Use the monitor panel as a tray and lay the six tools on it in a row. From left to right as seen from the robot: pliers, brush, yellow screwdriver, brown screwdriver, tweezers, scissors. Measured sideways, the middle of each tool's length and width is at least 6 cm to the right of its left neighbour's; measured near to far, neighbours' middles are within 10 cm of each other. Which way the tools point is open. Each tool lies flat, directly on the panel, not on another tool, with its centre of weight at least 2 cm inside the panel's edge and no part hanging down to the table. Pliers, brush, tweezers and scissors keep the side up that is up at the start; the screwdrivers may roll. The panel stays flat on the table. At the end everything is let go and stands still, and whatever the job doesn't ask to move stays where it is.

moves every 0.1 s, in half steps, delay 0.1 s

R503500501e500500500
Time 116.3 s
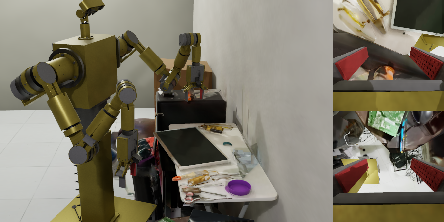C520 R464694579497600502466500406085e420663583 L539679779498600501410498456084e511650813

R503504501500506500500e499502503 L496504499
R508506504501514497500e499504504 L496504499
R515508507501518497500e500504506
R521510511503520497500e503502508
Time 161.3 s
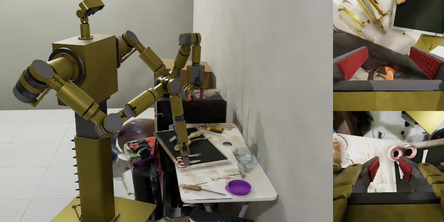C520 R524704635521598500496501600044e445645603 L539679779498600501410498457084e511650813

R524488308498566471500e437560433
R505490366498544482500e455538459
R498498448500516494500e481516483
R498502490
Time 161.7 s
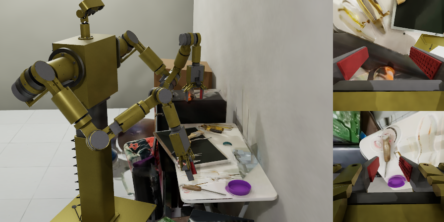C520 R527702606533594490529501596044e436654593 L539679779498600501410498457084e511650813

hold
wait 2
R505510496
R510520492
R510524492
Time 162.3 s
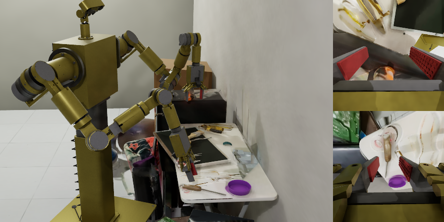C520 R529704606533594490529500596044e436655593 L539679779498600501410498457084e511650813

R510524492
R504524494
R499526498
R499528498
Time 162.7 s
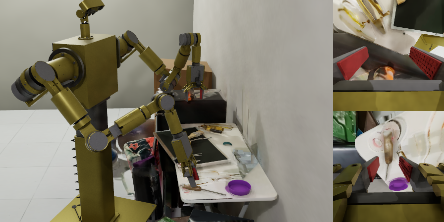C520 R530709605533594490529499596044e435656593 L539679779498600501410498457084e511650813

R499520498
R498512501
R498510501
R500506500500502500460
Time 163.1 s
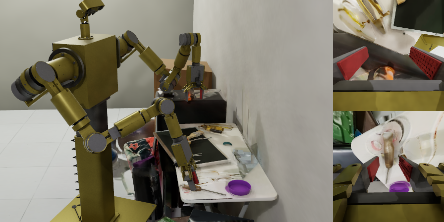C520 R530713605533594490529499596044e434657593 L539679779498600501410498457084e511650813

R500502500500502500460
R500500500500500500467
R500500500500500500481
R500500500500500500481
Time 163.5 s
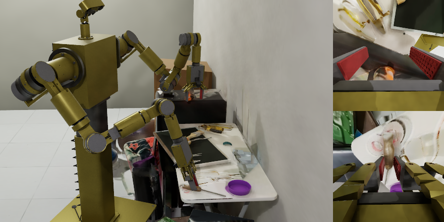C520 R530713604533594490530500595020e434657593 L539679779498600501410498457084e511650813

R500500500500500500481
R500488500
R500476500
R502472499
R502472499
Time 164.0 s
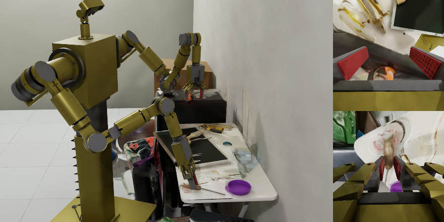C520 R530710604533594490530500595019e434656593 L539679779498600501410498457084e511650813

R500472500
R500470500
R502472499
R503478501
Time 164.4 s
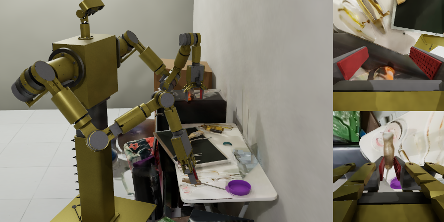C520 R529704604533594490530500595019e436654593 L539679779498600501410498457084e511650813

R501490502
hold
hold
hold
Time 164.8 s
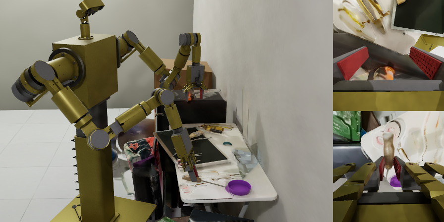C520 R530703604533594490530500596019e438652594 L539679779498600501410498457084e511650813

R507500525500492500490e506496504
R523498592502470499490e519484517
R530496670502446499490e536470534
R522496724502432499490e545458548
R501498744501426497490e548450555
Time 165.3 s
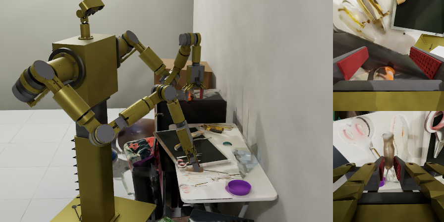C520 R534702638534594504493498600019e443647599 L539679779498600501410498457084e511650813

R479502729499428498490e542448557
R465506691497438499490e538448557
R465506643496454499490e528456547
R476504581496472499490e516472532
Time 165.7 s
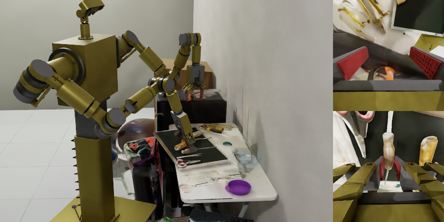C520 R528704680530594518449500586019e450638609 L539679779498600501410498457084e511650813

R491500529500490500490e506490511
R499498504
R500500500
hold
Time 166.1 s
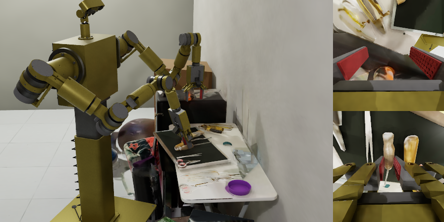C520 R527704685529594519445500583019e452636613 L539679779498600501410498457084e511650813

hold
R501508497
R503514497
R501518497e487534517
R497520499e483544523
R496512506
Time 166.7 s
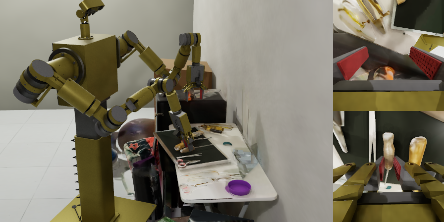C520 R528707683529594519445500584019e450639614 L539679779498600501410498457084e511650813

R499506503
R500506500e490522519
R500504500500498500518e490520519
R498502507500498500518
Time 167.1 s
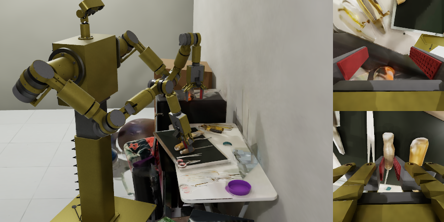C520 R527708684529594519444500583020e449643617 L539679779498600501410498457084e511650813

R501500502500500500516
R500500500500500500506
hold
hold
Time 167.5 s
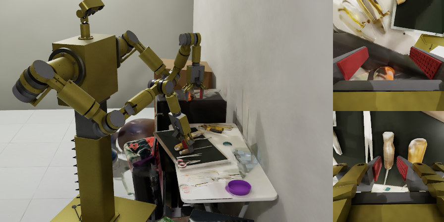C520 R527708684529594519444500583035e448643617 L539679779498600501410498457084e511650813

hold
R500488500
R500476500
R501472502
R500472500
R500472500e502498510
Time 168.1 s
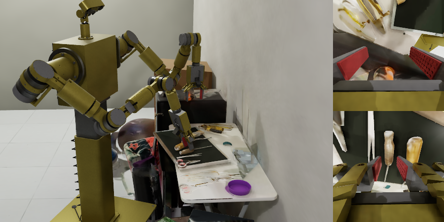C520 R527703684529594519444500583035e449642618 L539679779498600501410498457084e511650813

R501474502e500498511
R501486504
hold
hold
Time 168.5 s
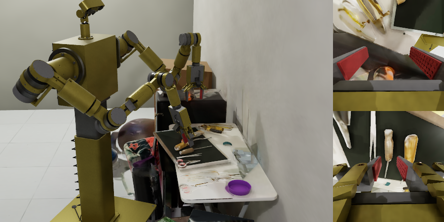C520 R527700684529594519444500583035e450641617 L539679779498600501410498457084e511650813

hold
R499504451493500505500e501496480
R490508331481502518500e503482433
R470494217473504531500e499464381
R447460179476504534500e491448359
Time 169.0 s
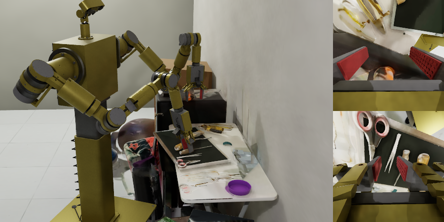C520 R523700650515599507443503582035e449637606 L539679779498600501410498457084e511650813

R436432225485504529500e483444372
R452442328493502517500e485458418
R481476437498502507500e493482469
R496496489
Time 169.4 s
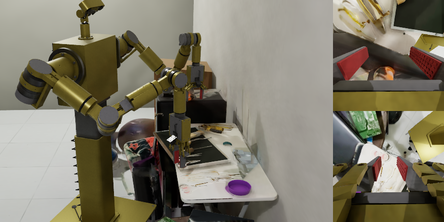C520 R513690611500600500444500583035e448629587 L539679779498600501410498457084e511650813

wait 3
L501500497e502498499
L507502491499496503500e504494494
L514506480499492504500e508490487
L518510468501488508500e510484481
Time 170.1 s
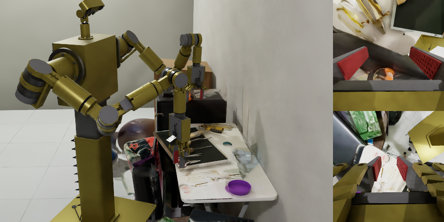C520 R513690611500600500444500583035e447628587 L540680777496600500411496454084e512649812

L524512461500486511500e513480478
L529514457502484510500e515476476
L532518454502480510500e515474471
L534520454503478509500e516472469
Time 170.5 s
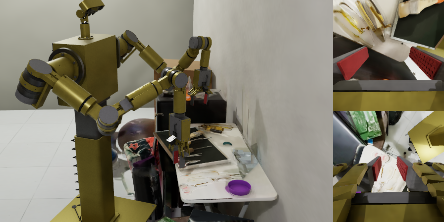C520 R513690611500600500444500583035e447628587 L546684768488599500419490443084e515644806

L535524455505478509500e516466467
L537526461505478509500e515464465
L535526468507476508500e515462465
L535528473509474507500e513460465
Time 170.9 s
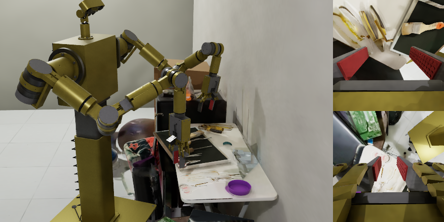C520 R513690611500600500444500583035e447628587 L554690759481598501431487428084e518637799

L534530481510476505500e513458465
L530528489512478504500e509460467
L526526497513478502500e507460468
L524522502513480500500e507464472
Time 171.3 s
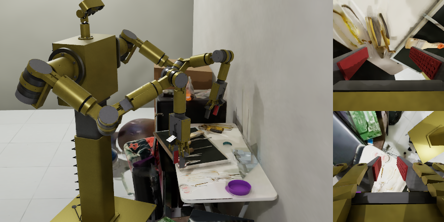C520 R513690611500600500444500583035e447628587 L561696756477597506446492416084e520629792

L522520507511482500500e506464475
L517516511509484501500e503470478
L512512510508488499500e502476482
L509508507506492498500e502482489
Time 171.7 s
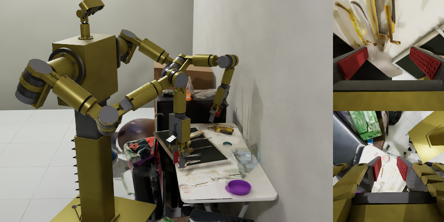C520 R513690611500600500444500583035e447628587 L565700758477597510456499410084e521623788

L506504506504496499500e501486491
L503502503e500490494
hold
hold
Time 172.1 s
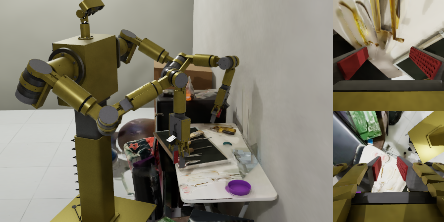C520 R513690611500600500444500583035e447628587 L566701759477597511458501409084e521622787

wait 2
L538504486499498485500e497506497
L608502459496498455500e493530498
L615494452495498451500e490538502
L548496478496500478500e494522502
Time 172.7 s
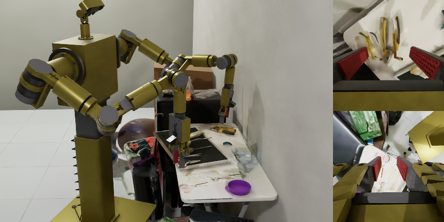C520 R513690611500600500444500583035e447628587 L584700752502600509461509408084e521625787

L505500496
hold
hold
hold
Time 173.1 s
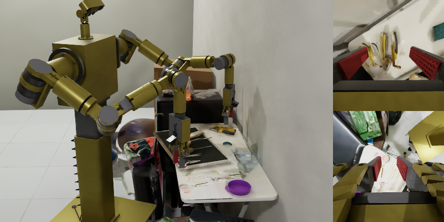C520 R513690611500600500444500583035e447628587 L584700751504600508460509409084e520627787

L499512503
L500524506
L500526506
L499524503
L498526501
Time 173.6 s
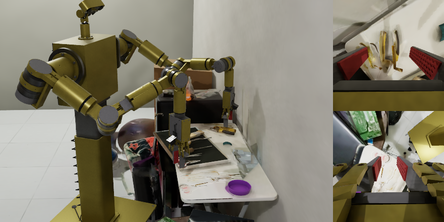C520 R513690611500600500444500583035e447628587 L584705752504600508461509408084e519629787

L498528501
L501528502
L501528502
L498528501
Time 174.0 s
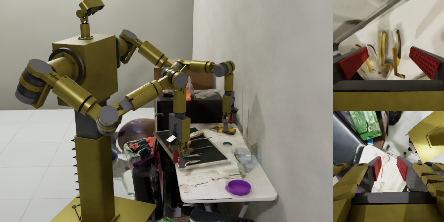C520 R513690611500600500444500583035e447628587 L584711752504600508461509408084e519631788

L498520501
L500512500
L500508500
L500506500500498500460
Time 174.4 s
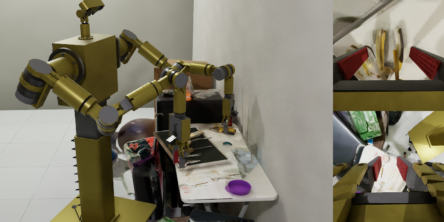C520 R513690611500600500444500583035e447628587 L584714753504600508461509408084e518633787

L500502500500498500460
L500500500500500500460
L499500498500500500460
L500500500500500500460
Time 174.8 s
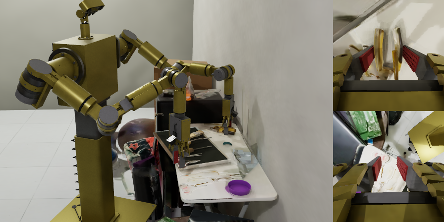C520 R513690611500600500444500583035e447628587 L584714753504600508462509408058e518633787

L500500500500500500460
L500488500
L500476500
L502472499
